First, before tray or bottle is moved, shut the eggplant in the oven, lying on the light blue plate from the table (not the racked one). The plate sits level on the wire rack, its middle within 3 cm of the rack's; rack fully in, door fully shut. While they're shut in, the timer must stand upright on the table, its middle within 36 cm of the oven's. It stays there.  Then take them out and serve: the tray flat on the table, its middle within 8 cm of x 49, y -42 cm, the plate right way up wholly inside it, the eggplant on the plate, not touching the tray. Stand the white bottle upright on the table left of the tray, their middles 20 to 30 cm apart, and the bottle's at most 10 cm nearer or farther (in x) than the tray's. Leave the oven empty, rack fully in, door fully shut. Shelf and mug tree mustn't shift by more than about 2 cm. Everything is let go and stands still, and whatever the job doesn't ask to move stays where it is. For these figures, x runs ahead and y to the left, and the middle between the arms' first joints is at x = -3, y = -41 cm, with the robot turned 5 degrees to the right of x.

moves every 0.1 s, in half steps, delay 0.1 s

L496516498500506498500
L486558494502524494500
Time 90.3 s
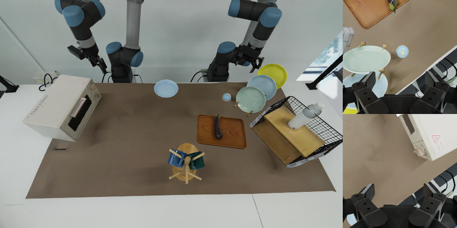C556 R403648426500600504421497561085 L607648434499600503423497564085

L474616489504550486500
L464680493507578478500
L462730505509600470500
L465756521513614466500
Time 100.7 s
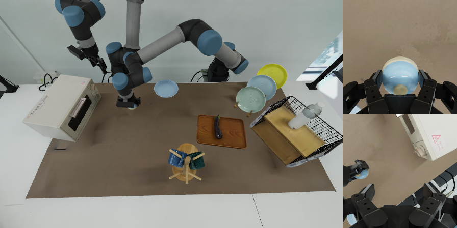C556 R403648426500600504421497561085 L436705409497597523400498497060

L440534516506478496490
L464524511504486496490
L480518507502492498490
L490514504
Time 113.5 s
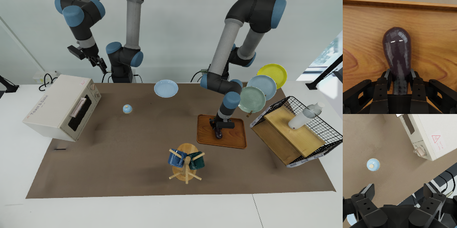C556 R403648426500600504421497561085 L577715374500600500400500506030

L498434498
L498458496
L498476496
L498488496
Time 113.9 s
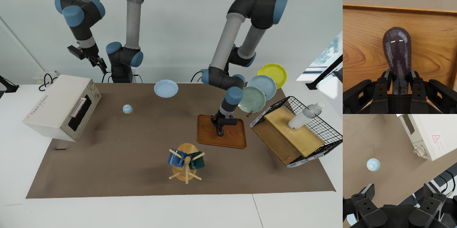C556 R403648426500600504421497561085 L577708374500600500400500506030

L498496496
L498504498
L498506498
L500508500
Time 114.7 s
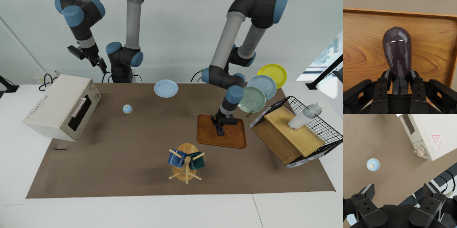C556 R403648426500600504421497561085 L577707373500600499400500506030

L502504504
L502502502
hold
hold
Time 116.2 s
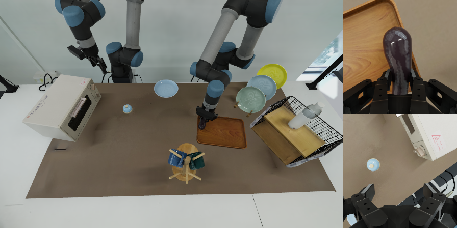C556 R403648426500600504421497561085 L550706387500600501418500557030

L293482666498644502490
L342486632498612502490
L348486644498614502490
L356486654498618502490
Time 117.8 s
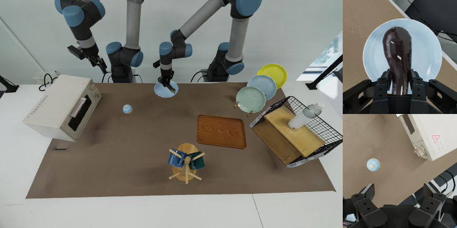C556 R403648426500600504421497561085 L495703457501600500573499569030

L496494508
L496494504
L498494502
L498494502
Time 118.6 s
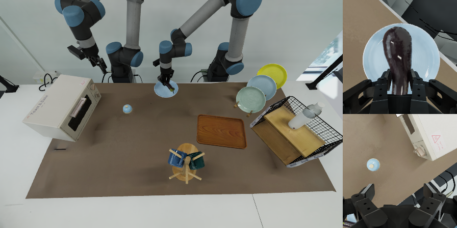C556 R403648426500600504421497561085 L494702458500600500574500567030

hold
L500526500
L502574502
L504600504
L504590504
L504568504
L504542502
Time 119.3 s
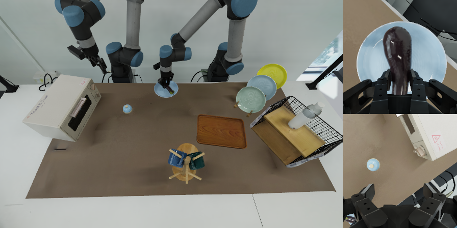C556 R403648426500600504421497561085 L494712458499600500574500567029

L504524502
L502514500
L502508500
L502506500
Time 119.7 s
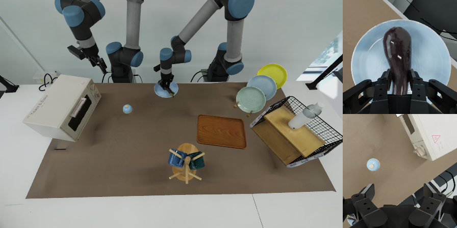C556 R403648426500600504421497561085 L494714458500600500574500567029

hold
hold
hold
L500498500500500500514
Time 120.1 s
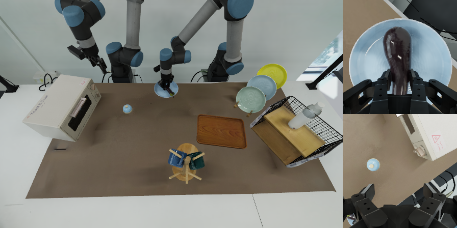C556 R403648426500600504421497561085 L494715458500600500574500567029

L500498500500500500508
L500496500500500500508
L500496500500500500508
L500466500500500500506
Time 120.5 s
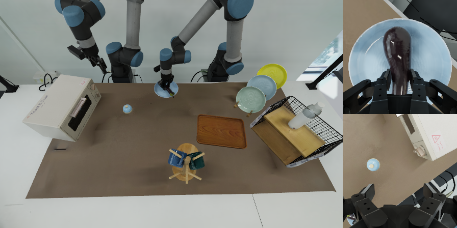C556 R403648426500600504421497561085 L495715458500600500574499567039

L498438500
L498410500
L496390500
L496410500
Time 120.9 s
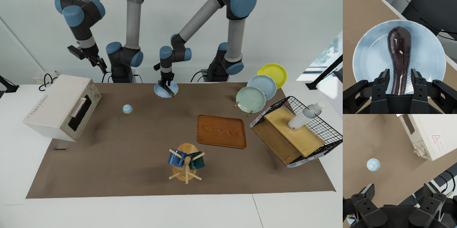C556 R403648426500600504421497561085 L495708458501600501574499567037

L496434500
L496460500
L496476500
L496486500
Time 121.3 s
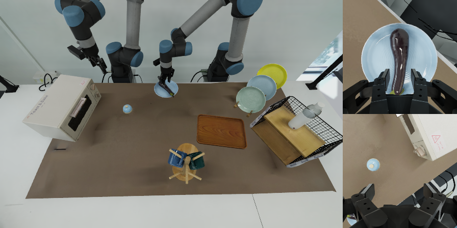C556 R403648426500600504421497561085 L495701458501600501574499567037

L496492500
L498496500
hold
hold
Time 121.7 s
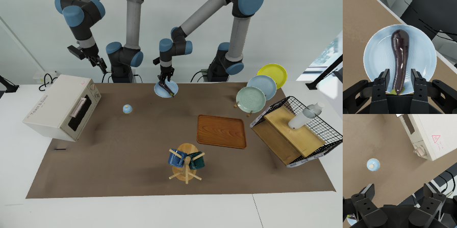C556 R403648426500600504421497561085 L495699458500600500574500567037

hold
hold
hold
L500504500
L502504500
L502504500
L502504500
L502504500
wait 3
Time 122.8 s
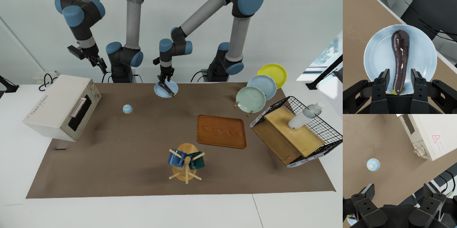C556 R403648426500600504421497561085 L494700458500600500574500567037

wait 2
L504498488498498502500
L521494459498494504500
L546490413496486506500
L582482362494476510500
L623474313492466514500
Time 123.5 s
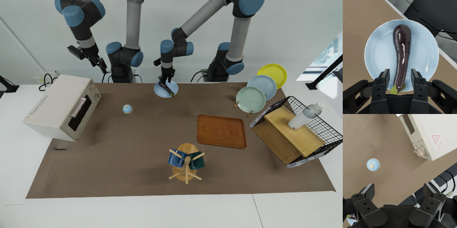C556 R403648426500600504421497561085 L498700452499600500572501570037

L670466277488458518500
L645472318490464514500
L681468307486460514500
L719464302482456514500
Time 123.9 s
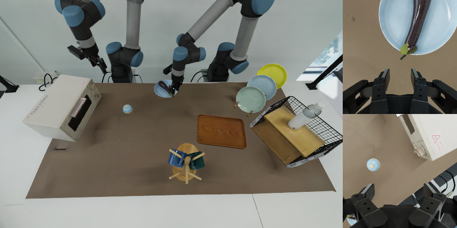C556 R403648426500600504421497561085 L515697429493600495560508580037

L684468345484464512500
L726464338482458512500
L671472387486468508500
L715468382482462508500
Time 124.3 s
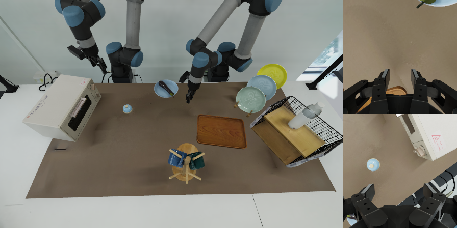C556 R403648426500600504421497561085 L539693408490599487545516588037

L751464385480458507500
L708470412484466506500
L736466418482462504500
L742466437480462501500
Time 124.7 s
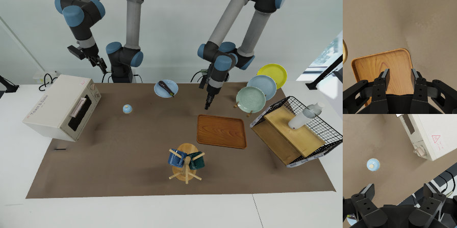C556 R403648426500600504421497561085 L565690396490597479531523592037

L745466449480462499500
L725468464482464500500
L677474479486472500500
L618480489490482500500
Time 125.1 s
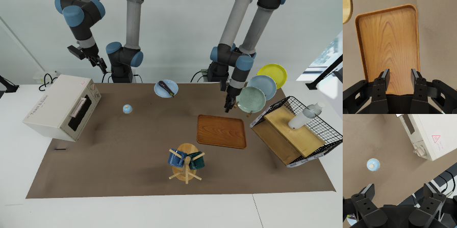C556 R403648426500600504421497561085 L593687390494595471517530594037

L570486494494490500500
L536490497496494500500
L518494498
L508494498
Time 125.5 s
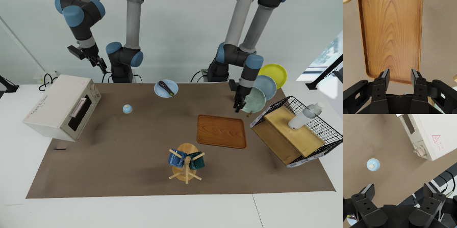C556 R403648426500600504421497561085 L601686389496595469512532594037

L506494500
L504494500
L502496500
hold
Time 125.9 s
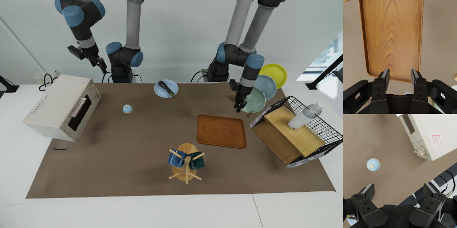C556 R403648426500600504421497561085 L602685389496595468512532594037

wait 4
R498500498500504500500
R496502496500508502500
R492502492500516504500
R488502488500522506500
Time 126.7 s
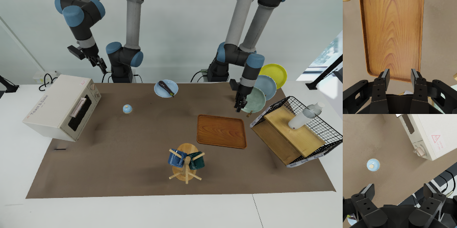C556 R402648426500600504422497563085 L602685389496595468512533594037

R484504486500528508500
R480504481500534508500
R477504477500540510500
R473506473500546512500
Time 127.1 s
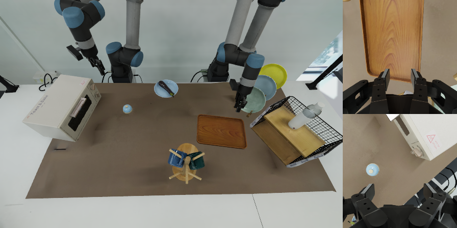C556 R401649424497600505431495572085 L602685389496595468512533594037

R471506471500552512500
R467506467498558514500
R465508465498562516500
R463508463496566518500
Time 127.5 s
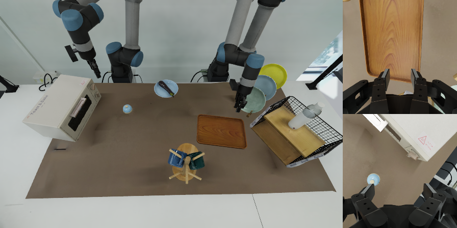C556 R397650421493600506449492586085 L602685389496595468512532594037

R463508461494570518500
R461510459491574520500
R459510457491578520500
R459510455489580522500
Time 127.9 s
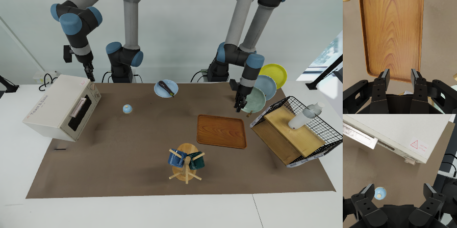C556 R392651417487599506477491597085 L602685389496595468512532594037

R457512453487582522500
R457512453485584524500
R457512451483584524500
R457512451481586524500
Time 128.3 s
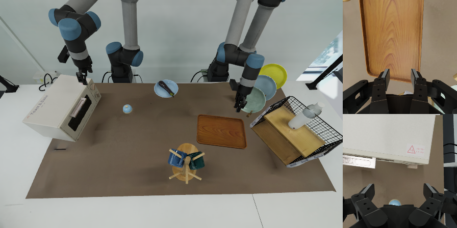C556 R387653411480598507512495599085 L602685389496595468512532594037

R457514451479586523500
R457514451479586523500
R457514451477584523500
R459514451475584523500
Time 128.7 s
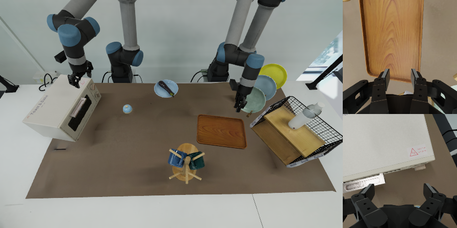C556 R382654406473596508546506589085 L602685389496595468512532594037

R459514451473582523500
R461514451473582523500
R463514453471580523500
R465514453471578523500
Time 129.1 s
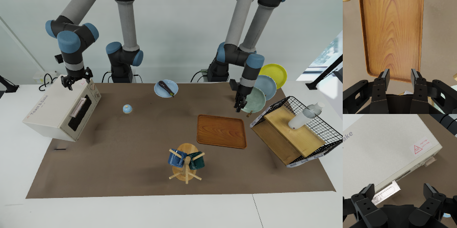C556 R378656400467594508572520567085 L602685389496595468512532594037

R467514455471574523500
R467514457471570523500
R469514459471566521500
R471514461471564519500
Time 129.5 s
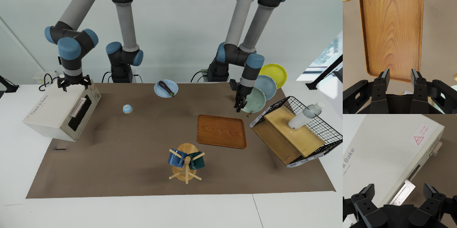C556 R374658395460591509586534539085 L602685389496595468512532594037

R473512463471560519500
R477512465472556517500
R479510467474550515500
R481510469476544515500
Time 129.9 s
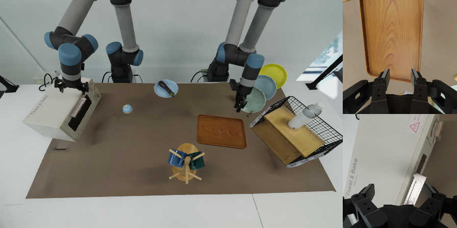C556 R370660391456589508589543512085 L602685389496595468512532594037

R483508474478540513500
R487508476482534512500
R489506480484528510500
R490504484488522508500
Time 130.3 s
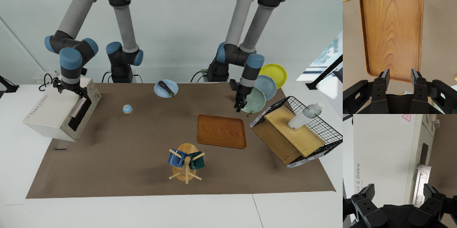C556 R368661388452587508587548494085 L602685389496595468512532594037

R494504488492516506500
R496502492494510504500
R498500494496506502500
R498500496
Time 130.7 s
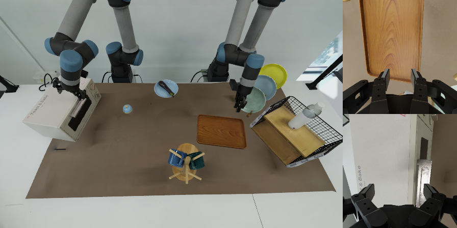C556 R368661387451587508586550487085 L602685389496595468512532594037

hold
hold
hold
hold
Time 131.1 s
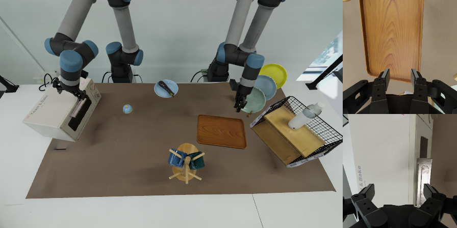C556 R368661387451587508586550486085 L602685389496595468512532594037

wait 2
R500512500502500500475
R500524500502500500475
R498536500500500500475
R500544502
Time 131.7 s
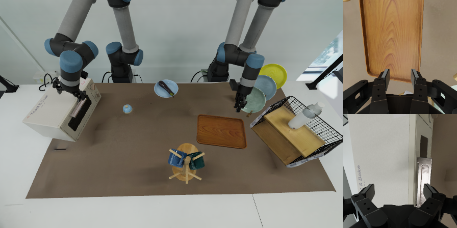C556 R367662387451587508585550486077 L602685389496595468512532594037

R500550504500500500482
R500552504
R498554504
R498550504
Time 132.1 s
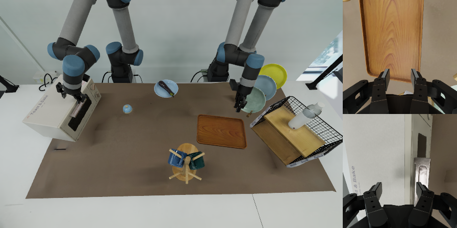C556 R367668386451587508585550486060 L602685389496595468512532594037

R510540502
R522530501
R530522499
R538518499
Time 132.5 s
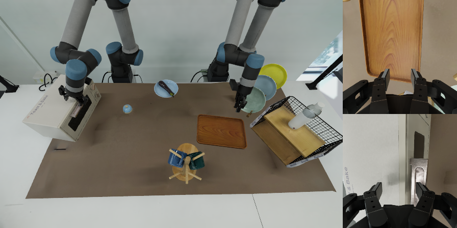C556 R368672386451587508585550486060 L602685389496595468512532594037

R542518497
R546518497
R538516499
R538518499
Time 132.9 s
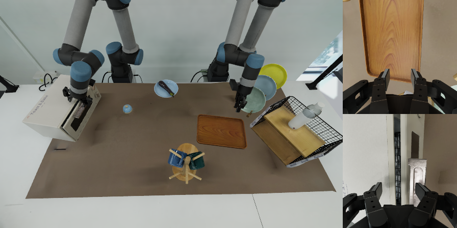C556 R373674385451587508585550486060 L602685389496595468512532594037

R538518497
R540520497
R542522497
R542524497
